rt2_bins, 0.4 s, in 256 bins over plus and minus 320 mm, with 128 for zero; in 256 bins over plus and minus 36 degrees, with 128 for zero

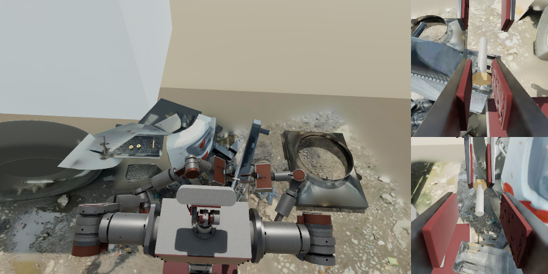R 358 -209 179, 5 91 -41, 100 -6 -1, 32. L 363 -148 170, -2 -78 -63, -100 2 1, 15. Camera -141 11 1361, 55 0 -84, 5 -100 3

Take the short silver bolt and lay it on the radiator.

0 128 129 127 127 128 127 162 128 128 128 128 128 128 255
